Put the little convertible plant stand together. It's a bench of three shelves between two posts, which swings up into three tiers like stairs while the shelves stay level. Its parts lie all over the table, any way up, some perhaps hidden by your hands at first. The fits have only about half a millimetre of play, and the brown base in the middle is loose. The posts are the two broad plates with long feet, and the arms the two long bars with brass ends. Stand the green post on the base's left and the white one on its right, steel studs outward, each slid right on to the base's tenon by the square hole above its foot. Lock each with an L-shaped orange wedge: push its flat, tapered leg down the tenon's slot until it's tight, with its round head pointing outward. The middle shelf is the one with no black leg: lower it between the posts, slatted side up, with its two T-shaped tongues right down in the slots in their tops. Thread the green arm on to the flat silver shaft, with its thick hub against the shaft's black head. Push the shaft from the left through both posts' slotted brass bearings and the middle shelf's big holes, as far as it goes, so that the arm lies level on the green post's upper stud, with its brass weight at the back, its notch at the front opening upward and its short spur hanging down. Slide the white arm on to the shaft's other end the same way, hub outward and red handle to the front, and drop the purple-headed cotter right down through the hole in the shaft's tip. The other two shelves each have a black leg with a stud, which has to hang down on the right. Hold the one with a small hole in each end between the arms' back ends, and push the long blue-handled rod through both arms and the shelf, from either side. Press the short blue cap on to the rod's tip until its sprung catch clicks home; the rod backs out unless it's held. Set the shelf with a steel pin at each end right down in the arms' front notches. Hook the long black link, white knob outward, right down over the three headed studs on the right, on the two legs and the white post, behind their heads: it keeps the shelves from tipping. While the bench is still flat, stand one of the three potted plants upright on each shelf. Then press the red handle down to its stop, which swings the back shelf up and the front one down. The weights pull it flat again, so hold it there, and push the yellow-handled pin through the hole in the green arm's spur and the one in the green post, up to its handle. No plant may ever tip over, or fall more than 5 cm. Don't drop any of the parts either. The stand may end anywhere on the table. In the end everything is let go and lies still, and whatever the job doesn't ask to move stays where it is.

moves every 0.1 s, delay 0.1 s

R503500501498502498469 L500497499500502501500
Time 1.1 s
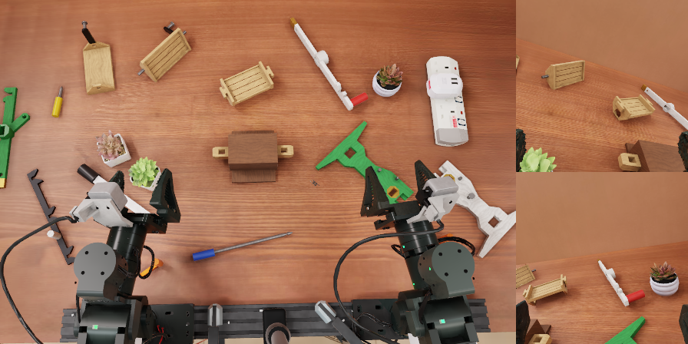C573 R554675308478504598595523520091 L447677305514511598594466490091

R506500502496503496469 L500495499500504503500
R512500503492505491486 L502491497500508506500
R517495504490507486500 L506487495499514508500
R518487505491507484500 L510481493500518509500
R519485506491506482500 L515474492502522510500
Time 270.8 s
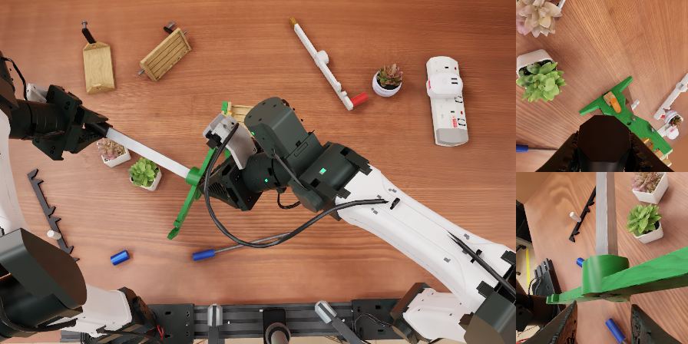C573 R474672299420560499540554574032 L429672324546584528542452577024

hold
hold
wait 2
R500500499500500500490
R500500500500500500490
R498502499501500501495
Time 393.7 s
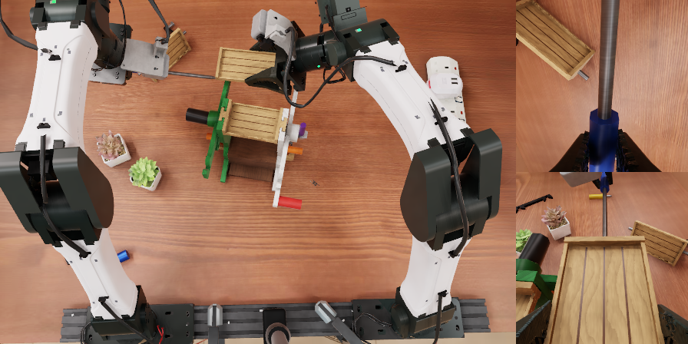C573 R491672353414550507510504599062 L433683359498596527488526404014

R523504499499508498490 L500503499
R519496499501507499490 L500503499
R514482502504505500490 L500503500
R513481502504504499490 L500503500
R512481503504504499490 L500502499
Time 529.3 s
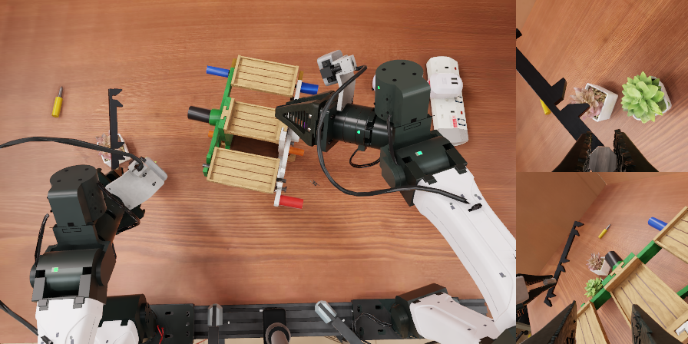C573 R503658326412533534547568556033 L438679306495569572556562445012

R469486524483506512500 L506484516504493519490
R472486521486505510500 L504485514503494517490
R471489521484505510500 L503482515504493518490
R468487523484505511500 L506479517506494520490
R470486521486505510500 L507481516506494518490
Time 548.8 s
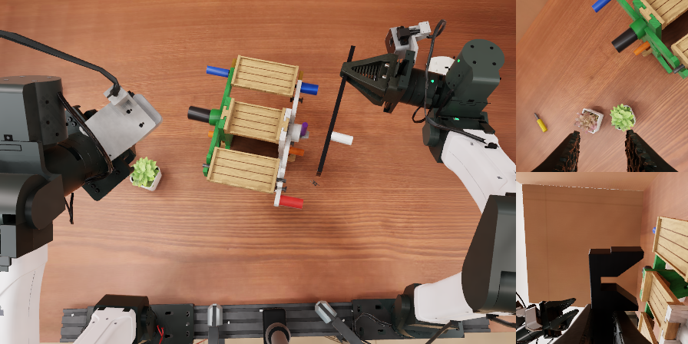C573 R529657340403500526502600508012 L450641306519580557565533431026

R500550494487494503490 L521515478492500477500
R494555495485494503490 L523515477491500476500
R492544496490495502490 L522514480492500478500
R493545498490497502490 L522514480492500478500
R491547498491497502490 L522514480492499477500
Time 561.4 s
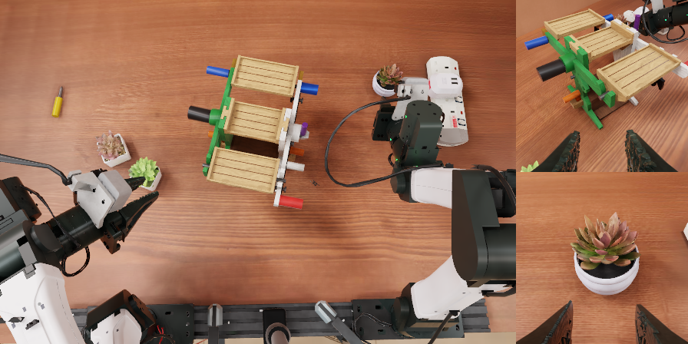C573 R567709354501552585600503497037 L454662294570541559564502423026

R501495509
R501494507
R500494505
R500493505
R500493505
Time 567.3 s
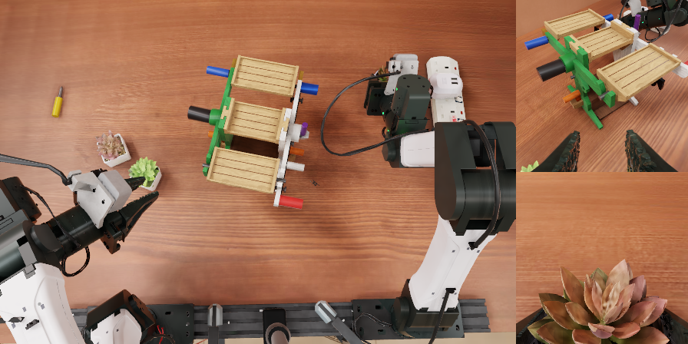C573 R568715371501550587600501498060 L454662294570541559564502423026

R500501499499500500495
R500501499500500500495
R500501499500500500505
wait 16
R500492501502500500500
R500483502504500500500
R500472502504500500500
R500461501504500500500
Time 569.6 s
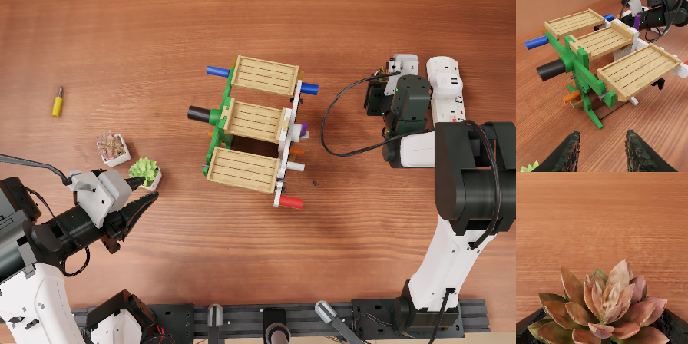C573 R568715371501550587600501498060 L454662294570541559564502423026

R500452502504500500500
R500443506507500500500
R500452509508500500500
R500463511509500500500
R500474511507500500500
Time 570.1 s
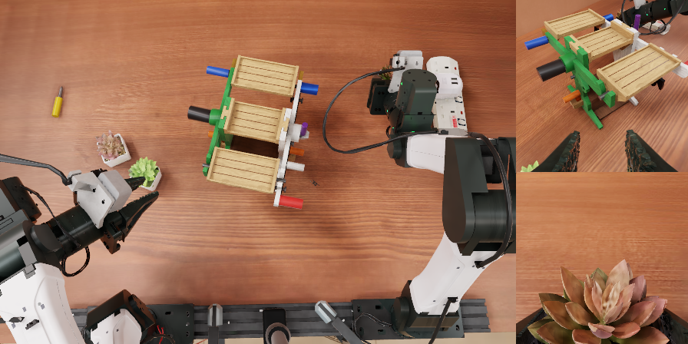C573 R568709368501553585600501498060 L454662294570541559564502423026

R500478510506500500500
R501481510505500500500
R500484510505500500500
R500483510505500500500
R501483510505500500500
R501483510505500500500
R501483510505500500500
R501483510505500500500
R501483510505500500500
R500483510505500500500
R500485509505500500500
R500488507504500500500
R500492504
R500494502
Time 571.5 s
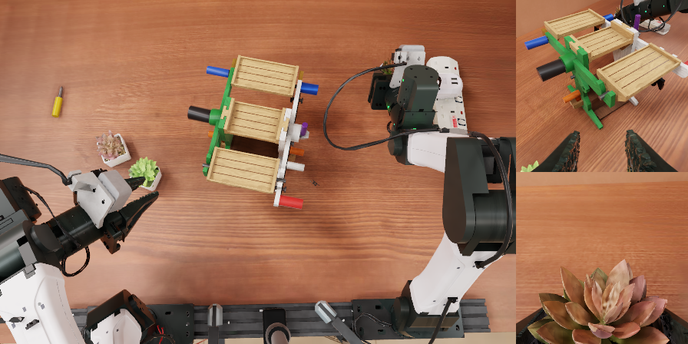C573 R568706371501551586600501498060 L454662294570541559564502423026

R500496501
R499496501
R500496501
R500497500
R499497500
R499497500
R500497500
R500498500
R499498500
R500498500
R500498500
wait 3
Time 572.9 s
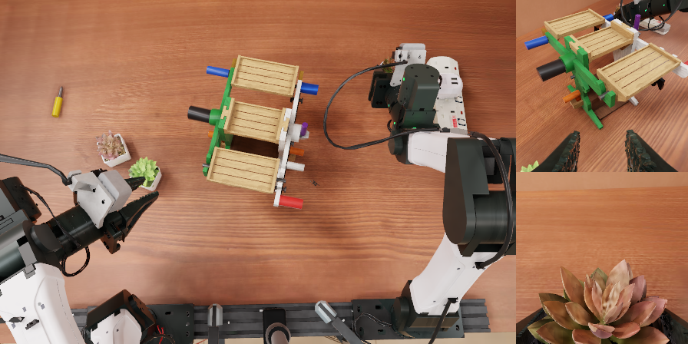C573 R568705371501550587600501498060 L454662294570541559564502423026

hold
R497500500
R494500500500499499500
R490491501500496499500
R486483501500494499500
R473467503500487499500
R462455504501481499500
R452451505502476499500
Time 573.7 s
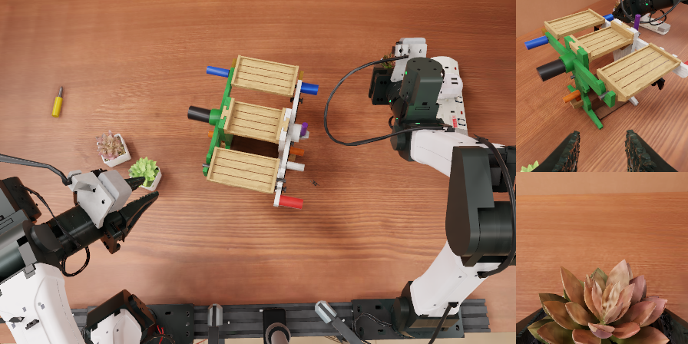C573 R562695372493551586600501508060 L454662294570541559564502423026

R448453504502474499500
R447460502501472499500
R446464500501472498500
R446473500499472498500
R446480501497471498500
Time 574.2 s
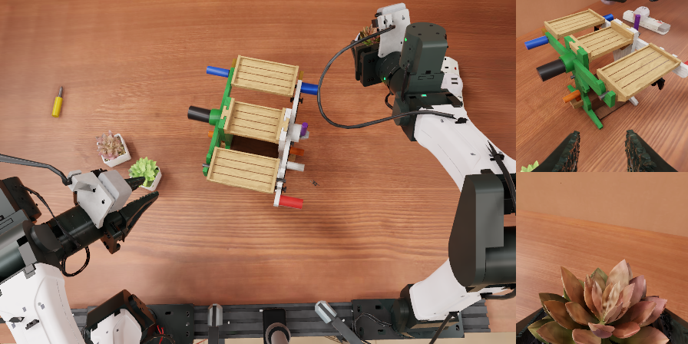C573 R546680374470551580594502534060 L454662294570541559564502423026

R447480499498471499500
R447481498499471499500
R447492492498471499500
R448501488497471499500
R450509483496471499500
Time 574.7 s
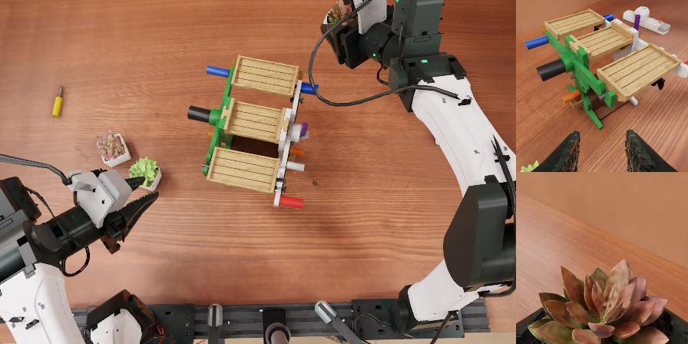C573 R527666372444551565576502565060 L454662294570541559564502423026

R451511481497471499500
R451513478498471499500
R452515476498471500500
R452516475497471500500
R453517475497471500500
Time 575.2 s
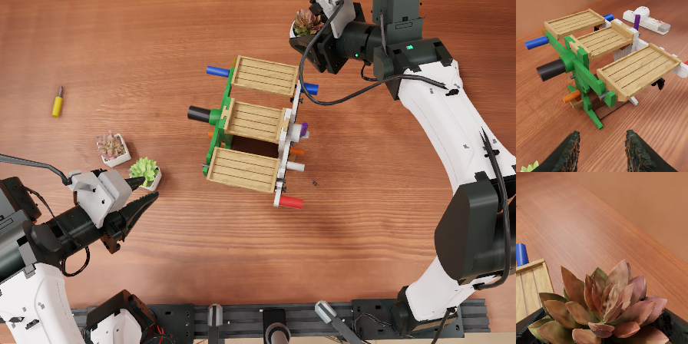C573 R511664364426552543552503585060 L454662294570541559564502423026

R453521474498470500500
R455525474498471500500
R467524480498478501500
R475530483497483501500
R481534485496486500500
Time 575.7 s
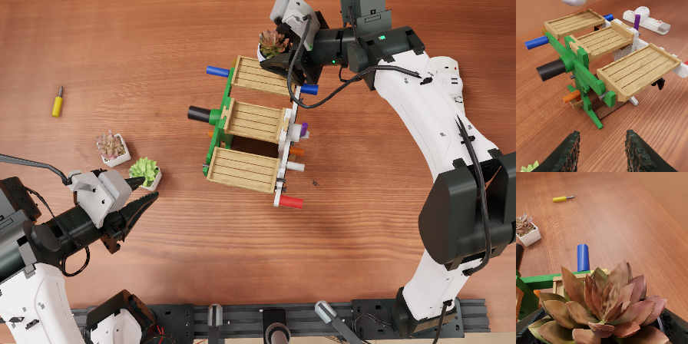C573 R499666357418552525530502595060 L454662294570541559564502423026

R483538485494488500500
R488522489497491501500
R495503493500495502500
R497502494499496501500
R497503494499496501500
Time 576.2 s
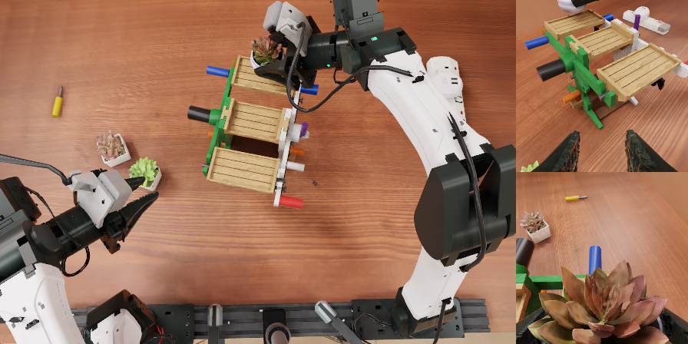C573 R497668356416551521524500597060 L454662294570541559564502423026

R497503494499496501500
R497504494498497501500
R497503494498497501500
R497504494498497501500
R497504495498497501500
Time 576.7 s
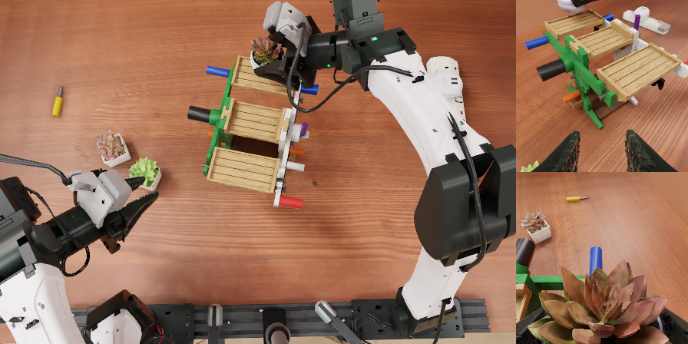C573 R496668355416550519523501597060 L454662294570541559564502423026

R498504496
R498504497
R499504499
R499504499
R499504500
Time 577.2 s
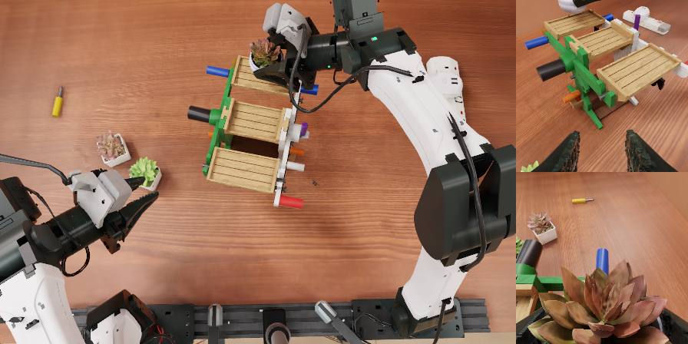C573 R496668354415549518521501598060 L454662294570541559564502423026

R500504500
R500504500
R500504500
R500504500
R500504500
R500504500
R500504500
R500504500
R500503500
R499503500
R500503500
R500503500
R500503500
R500503500
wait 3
R500503500
R500506499
R499509499
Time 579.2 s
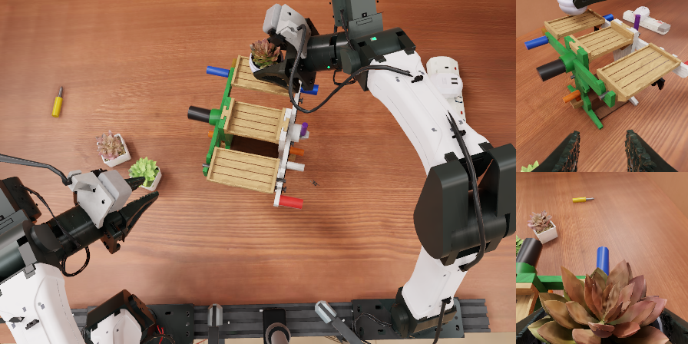C573 R496669354415550517521502598060 L454662294570541559564502423026

R499509500
R498507501
R499507501
R499507500
R499508500
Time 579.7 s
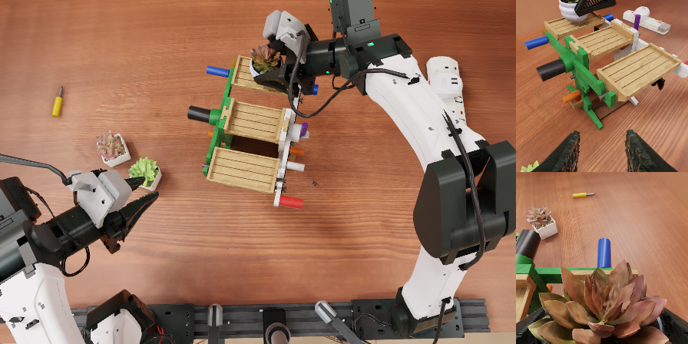C573 R496673354415550517521503598060 L454662294570541559564502423026

R499508501
R498506501
R499503501
R499502500
R499502500
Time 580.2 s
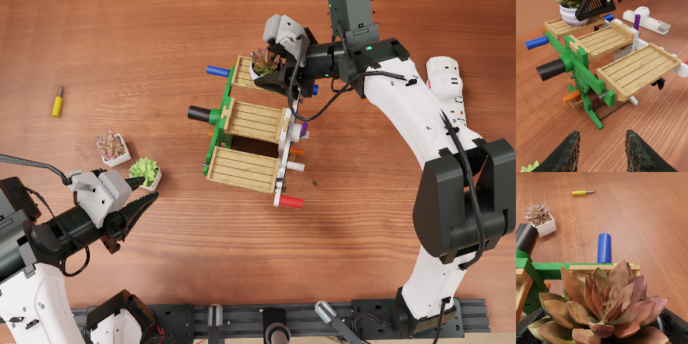C573 R496674354415550517521502598060 L454662294570541559564502423026

R499502500
R499502500
R499502500
hold
hold
hold
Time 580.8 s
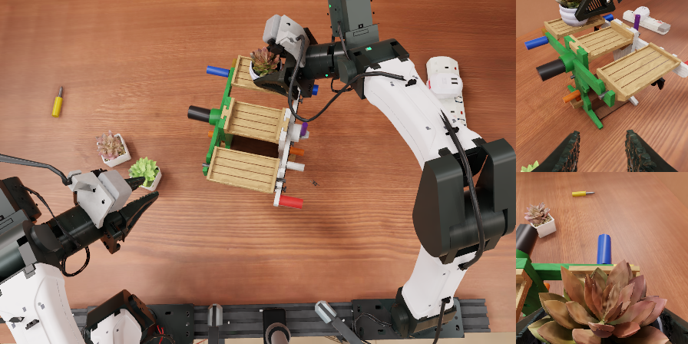C573 R496674354415549517521501598060 L454662294570541559564502423026

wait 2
R500501500500500500516 L500500500500500500540
R500501500500500500516 L500500500500500500540
R500501501500500500510 L500500500500500500528
R501498502 L500500500500500500510
R502498502 L500500500500500500505
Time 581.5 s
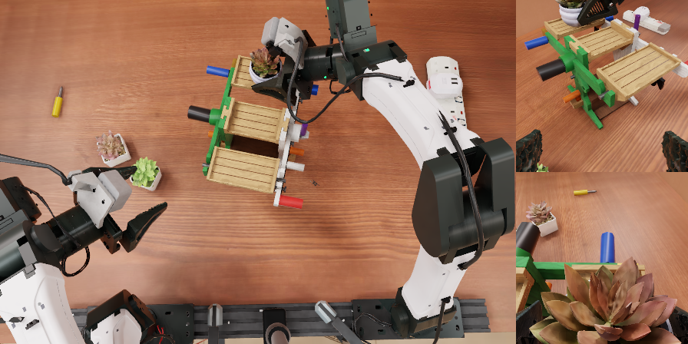C573 R495675353415550516520502598075 L454662294570541559564502423075

R502497502
R501497502
R501497502
R504489503503501501500 L499501500
R507480503505502501500 L499501500499499501500
R516475500505502501500 L497501501497497500500
R524470497505502501500 L495501503495494498500
R534464491505503501500 L492502505492491496500
R539460485507502502500 L491503505489489494500
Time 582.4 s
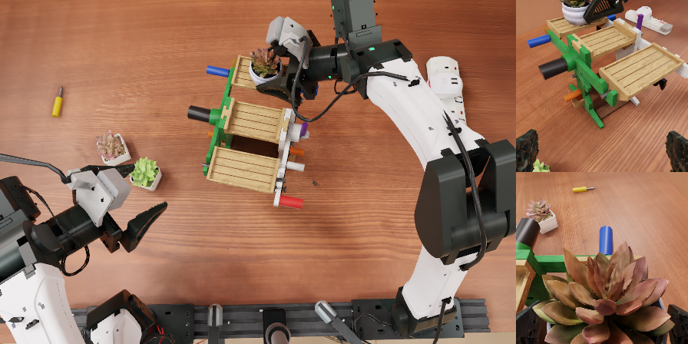C573 R502672353416551519524503597075 L453662295568542560567498426076

R539461480506501502500 L491504505487488493500
R536467474505501503500 L491507504486487493500
R533473470505502503500 L491511504485487492500
R531476467504502503500 L491514503484486491500
R529478464504503503500 L491515503484486491500
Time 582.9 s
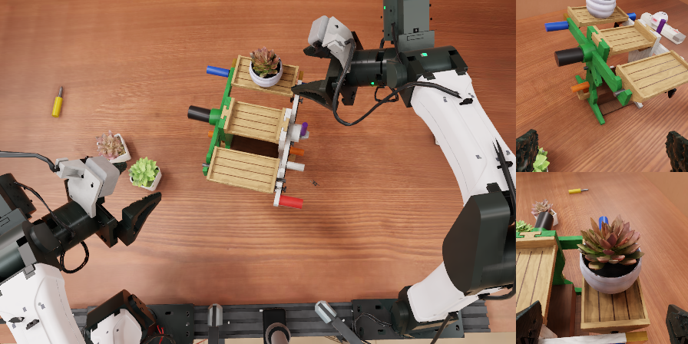C573 R516665345417550524529502596075 L450664297564544563575484436076

R528481462504504503500 L490513504484486491500
R526484460503504503500 L490512504485486491500
R525486459503504503500 L490511504485486491500
R524489459503504503500 L490512504485485492500
R523491459503505503500 L489511505485486492500
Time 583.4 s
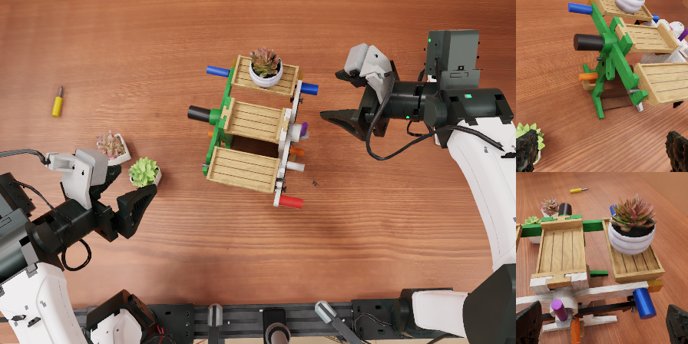C573 R527662331418548532537502593075 L446667300558548566581468451076

R522492459503505504500 L491512504485486492500
R522493458503505504500 L492512505485487492500
R521493458503505503500 L493512505486487492500
R518495458504504503500 L491510506486487492500
R516497458505505503500 L491508506487487493500
